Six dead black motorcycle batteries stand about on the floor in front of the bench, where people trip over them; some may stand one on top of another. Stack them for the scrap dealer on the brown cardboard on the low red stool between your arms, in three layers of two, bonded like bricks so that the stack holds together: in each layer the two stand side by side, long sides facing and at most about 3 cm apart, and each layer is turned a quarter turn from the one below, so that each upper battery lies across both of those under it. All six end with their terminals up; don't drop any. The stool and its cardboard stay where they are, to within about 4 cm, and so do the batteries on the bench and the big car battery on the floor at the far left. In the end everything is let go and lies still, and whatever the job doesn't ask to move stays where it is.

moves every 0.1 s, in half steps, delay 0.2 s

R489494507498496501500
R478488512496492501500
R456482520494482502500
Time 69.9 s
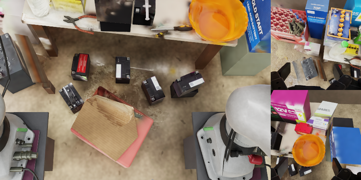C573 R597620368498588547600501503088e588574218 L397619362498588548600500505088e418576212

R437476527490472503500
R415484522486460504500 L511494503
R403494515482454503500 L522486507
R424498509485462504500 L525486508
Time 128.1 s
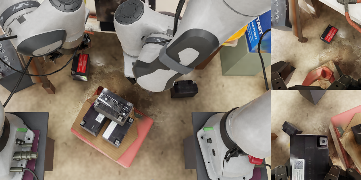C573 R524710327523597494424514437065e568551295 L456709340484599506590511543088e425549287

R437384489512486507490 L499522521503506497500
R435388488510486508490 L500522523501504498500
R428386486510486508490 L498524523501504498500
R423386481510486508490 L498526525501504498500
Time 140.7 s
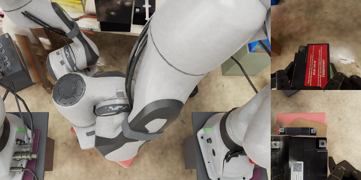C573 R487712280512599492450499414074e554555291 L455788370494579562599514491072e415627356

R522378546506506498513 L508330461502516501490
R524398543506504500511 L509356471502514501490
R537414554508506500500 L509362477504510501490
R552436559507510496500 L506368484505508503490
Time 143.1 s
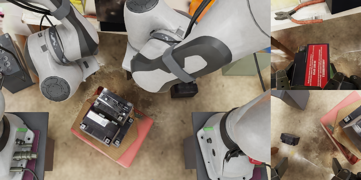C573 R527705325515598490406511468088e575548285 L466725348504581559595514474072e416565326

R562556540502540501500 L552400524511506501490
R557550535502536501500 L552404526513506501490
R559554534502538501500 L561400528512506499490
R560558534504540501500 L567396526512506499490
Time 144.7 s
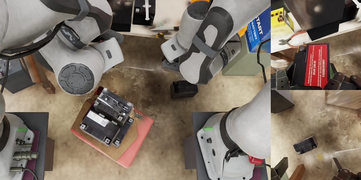C573 R559733341507599493408509539088e566562321 L483695344503581558593519468072e432549268

R535550514510536497500 L612396500511514487490
R518536514508526498500 L594410504511512487490
R516534514510528497500 L601406490511512487490
R518534514510530497500 L606402477511514487490
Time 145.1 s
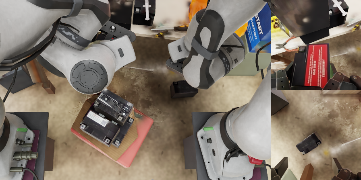C573 R566740342507600496417508555088e561569328 L491689342505582557592519465072e429550262

R520536513511532495500 L609398467512514489490
R521538511511532495500e458554528 L603400450513516488490
R519538510513534493500 L595404438513514488490
R519538508513534493500 L587406428513514488490
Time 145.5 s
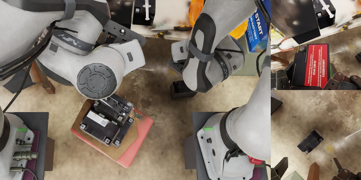C573 R569744343508600499427507567088e557575332 L498685335508582556591517461072e425549258

R510530508509524496500 L573414448513512488490
R508530506509524496500 L562420445513512486490
R508530508511528495500 L552424439513510486490
R510532506511532493500 L545428426511510487490
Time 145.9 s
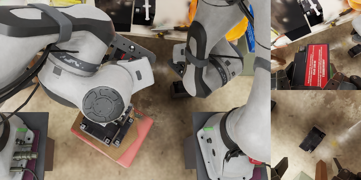C573 R572749343511599502437506577088e552582335 L503682324511582556589517457072e418550253

R503526503509524496500 L547428442511510487490
R498530499509526494500 L545430435511510487490
R496532499509528494500 L540434432511510487490
R495536497509532494500 L535438419511510487490
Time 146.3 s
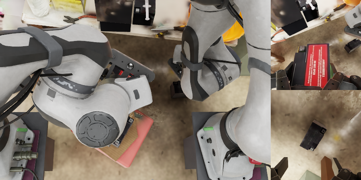C573 R575752343515599504448504585088e547588337 L502682314513582556588517455072e412551249

R491530498507524494500 L539438434511508485490
R491538496507526494500 L535440429511508485490
R491546496509530494500 L532444424508506483490
R490552494508534492500 L529448414508506483490
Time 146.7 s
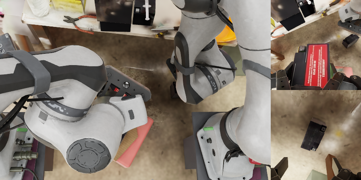C573 R576756343520598505460503591088e542593337 L499683304514581557586519452072e406552247

R490564492506534492500 L531452420508506483490
R488568493504532493500 L534452433508506483490
R487568491503528495500 L538452449506504484490
R490562492501524496500 L541452458506504484490
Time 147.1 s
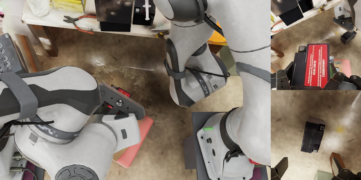C573 R576763342524597506474501597088e538601337 L496684294515581557585519451072e400553246

R490548492501520496500 L545450466506502484490
R492540492499516498500 L546448471506502484490e467508494
R490532492499514498500 L549444475504502484490e468508496
R487528491498512499500 L552444476505504486490
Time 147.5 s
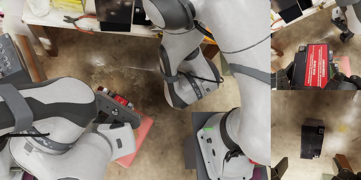C573 R576770343527596505483499598088e535608338 L495686292516580558585518451072e399553246

R487526491498512499500 L552444478505504486490
R487526491498512501500 L553444480505504486490
R487526489498512501500 L549446483505504486490
R489522488498510501500 L540456486503502489490
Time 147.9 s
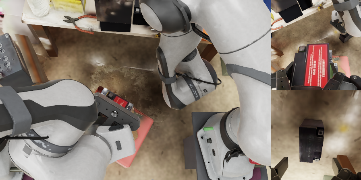C573 R576774343527596505486499599088e534612338 L496684291517580558585517451072e397553246

R489516488496510501500 L523474492502500493490
R487510489496508501500 L506492498
R487506491496508501500e500496500 L495506503
R487504489496506501500 L492512502
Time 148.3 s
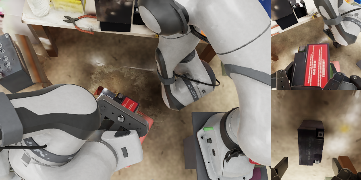C573 R576776343528596505488499599088e534614338 L502677289523577559585513450072e394554245

R487504489496506501500 L492512502
R489502490 L494512500
R490500494 L496512499
R493498496 L498508501
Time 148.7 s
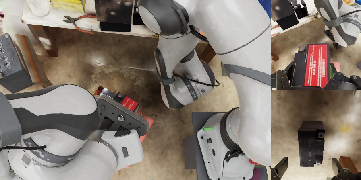C573 R576777342528596503490500600088e534614338 L501677289522577560586513450072e394554245

R496496499 L500506500
R498496499
R498496501
R498496501 L504500499
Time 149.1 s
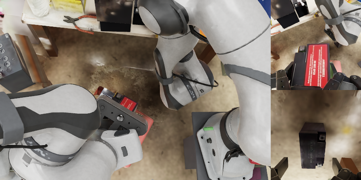C573 R575777341527596502491500600088e534614338 L501679289521578559586514451072e395554245

R500494500 L504498499
R500496500 L505498497
R502496499 L503498497
R502496499 L504498499
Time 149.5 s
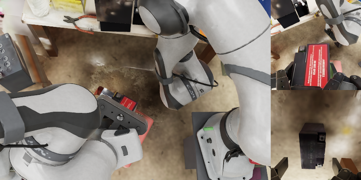C573 R574777341527596502491500600088e534614338 L501679289521578559586514451072e395554245

R504496499 Le502498506
R504496499
R504498499
hold
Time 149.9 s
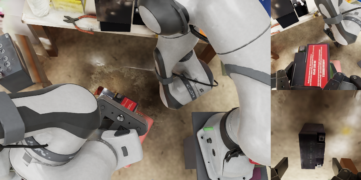C573 R574777341527596502491500600088e534614338 L501679289522578559586514450072e395554245

hold
hold
hold
hold
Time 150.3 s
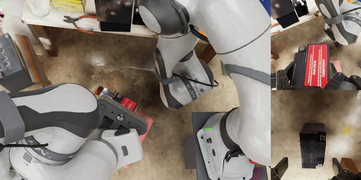C573 R575776341527596502491500600088e534613338 L501678289521578559586514451072e395554245

L501500496
L498502494
L499502496
hold
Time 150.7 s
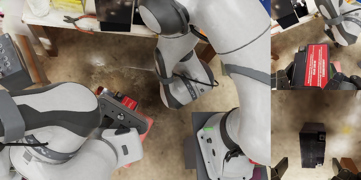C573 R575776341527596502491500600088e534613338 L501678289522578559586514450072e395554246

hold
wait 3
R501510502500502494500 L499508498
R501520504501502489500 L499516496
R503536505503504487500 L501526496
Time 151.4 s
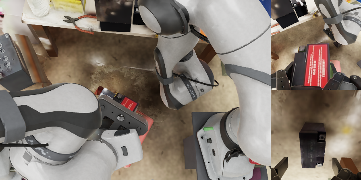C573 R575776341527596502491501600088e533614337 L501679289522578559586513450072e396554246

R506550509503504487500 L501534496
R512560507503502489500 L503538497
R520564505504502491500 L505536497
R524560506502502493500 L505532497
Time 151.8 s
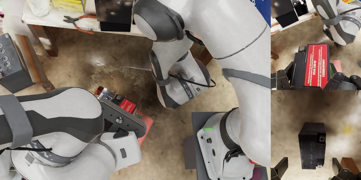C573 R574779341532595501492501600088e530616335 L500682288522577560586514450072e398553246

R524554506 L507526496
R520548507 L509522496e536494505
R514544507 L509518496e535494507
R512540505 L509516496
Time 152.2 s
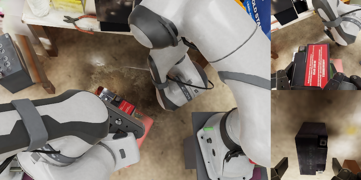C573 R577784342534594501492502600088e529622335 L500686289521577560586514450072e403553245

R512538505 L509520494
R513538503 L509520494
R513532503 L507516494
R511528501 L507512494
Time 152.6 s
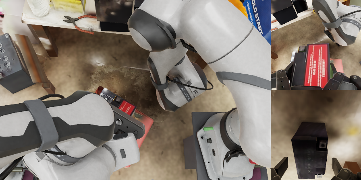C573 R577787342534594501492502600088e528625335 L500688289521577560586514451072e407552246

R509524502 L507508494
R507522502 L507504494
R507520502 L507504494
R509520502 L507504494
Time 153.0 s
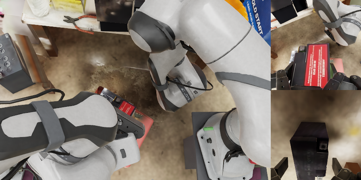C573 R578788342534594501492502600088e528626335 L500689289521577560586515451072e408552246

R509518502 L507502494
R504514501 L503502497
R500510500
R496504499
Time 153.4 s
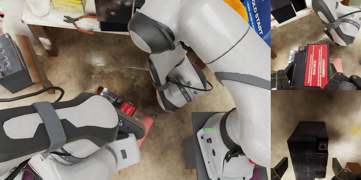C573 R579790342535594501493501600088e529628335 L501689288522578559586514450072e409552246

R494500500
R496496499
R498496501
R500494500
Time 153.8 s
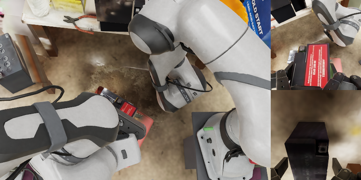C573 R579791342534594502494500600088e529630335 L501689288522578559586514450072e409552246

R500494500
R500494500
R499496498
R499496498
R499496498
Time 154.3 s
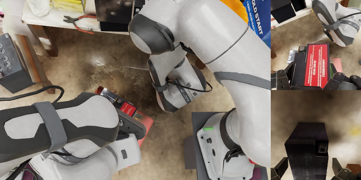C573 R579791342534594502493500600088e529630335 L501689288522578559586514450072e409552246

R499496498 L499502498
R499496498 L499504498
R499496498 L499504498
R499496498 L500506500
R499496498 L501506502
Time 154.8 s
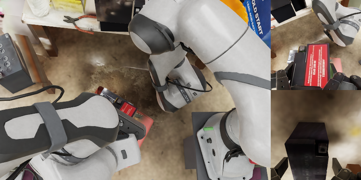C573 R579791342534594502493500600088e529629335 L501690288522578559586514450072e409552246

R500496500 L500508500
R500496500500500500460 L500508500500502500514e513496511
R500498500500500500460 L500508500500502500508e512496513
R500500500500500500460 L498508501499500502508
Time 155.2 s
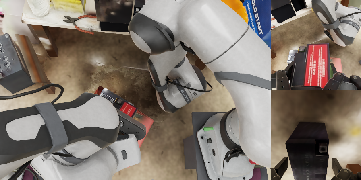C573 R579791342534594502493501600085e529629335 L501690288522577559586514450072e410552246

R500500500500500500460 L494510500
R500502500500500500460 L484518500497498505500
R500502500500500500460 L481520499498500507500
R502502499500500500460 L481520497497500505500
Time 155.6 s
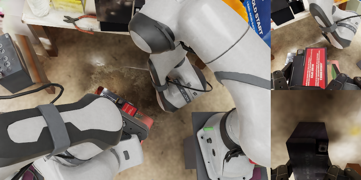C573 R579790342534594502493501600062e529629336 L504688288524576560586513450080e410552246

R500502500500500500460 L484518496495500505500
L487514497
L489508499
L494504500
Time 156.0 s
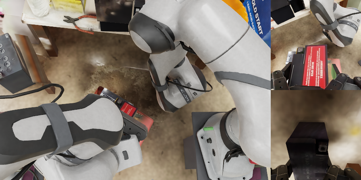C573 R579790342534594502493501600062e529629336 L502690288522578559585514450080e411551247

hold
R502490506 L500496500
R503476512 L500492500
R502448508500504500490 L502488499
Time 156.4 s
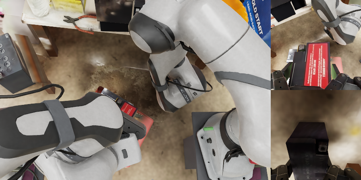C573 R579790342534594502493501600062e529628336 L501691288521578558586514450080e412551248

R502420501500510500490 L502484499
R499394488502516499490 L500480500
R496374470502520499490 L499478502
R494372460499522498490 L497478505
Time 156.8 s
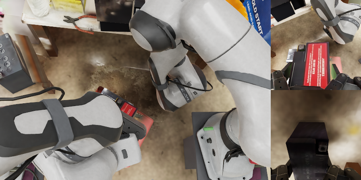C573 R578787343534594502496500600062e530625336 L502690287522579558585513449080e411551249

R487370450499526498490 L497474505
R483370449499528498490 L495472505
R482380455501526498490 L495474505
R476378457501526498490 L495474505
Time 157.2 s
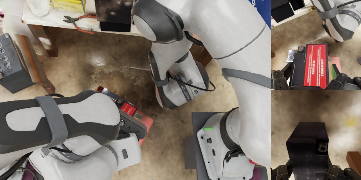C573 R577775338533594498505500600062e530612334 L502688287522579557585513449080e408551249

R472378458503528495490 L495472505e465504499
R471384460503526497490 L493474506e466502503
R463380462503528497490 L493470506
R459378463503530497490 L493470504
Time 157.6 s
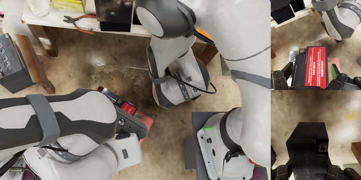C573 R573763332534594494517500599062e530598328 L502686287523579558585513449080e405551250

R465386468503528497490 L493470504
R459386471504528499490 L493462504502498501508
R456386472504530501490 L493454506502498501508
R450386474504530501490 L493430506501498502506
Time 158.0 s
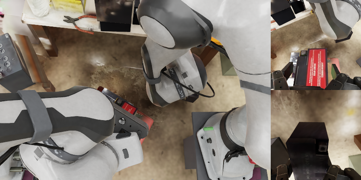C573 R568752328535593490528500596062e530584316 L502683287522579557585513449082e401551251

R445386473504532501490 L491410504499498502500
R443396473503530503490 L489394505497500503500
R443408471501528504490 L489384505496500501500
R447418472501524504490 L488382503494500502500
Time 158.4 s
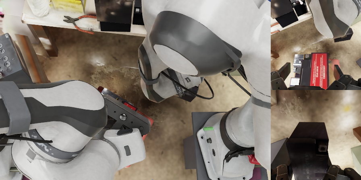C573 R563740327535593487540497592062e533572301 L502674288520580557586514450088e392553253

R463436479501520504490 L488408501
R456430482501522504490 L479396506493500504500
R446420483501528502490 L468382511489500507500
R428408484499532502490 L454364522486500508500
